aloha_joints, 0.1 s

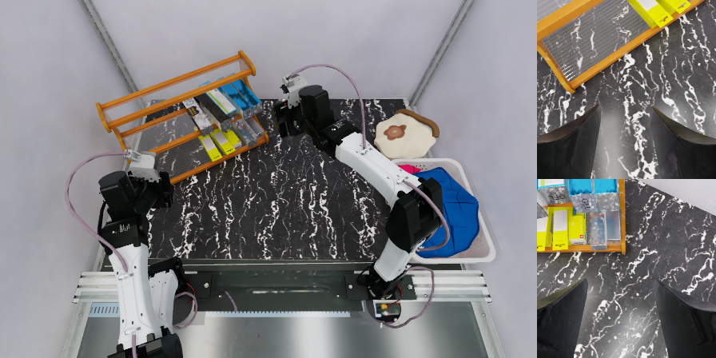R joints 33 99 90 -17 2 1, 436 -25 259, 77 46 -44, 51 -86 -1, 67. L joints 18 36 43 -37 21 13, 234 328 212, 88 -8 -47, -10 -100 -1, 50. Camera -170 9 941, 51 2 -86, 1 -100 -2
[0.317, 0.636, 0.751, -0.646, 0.363, 0.225, 0.59, 0.574, 1.725, 1.569, -0.290, 0.033, 0.025, 0.80]

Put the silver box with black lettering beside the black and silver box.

[0.320, 0.642, 0.764, -0.670, 0.391, 0.236, 0.58, 0.574, 1.725, 1.569, -0.290, 0.033, 0.025, 0.81]
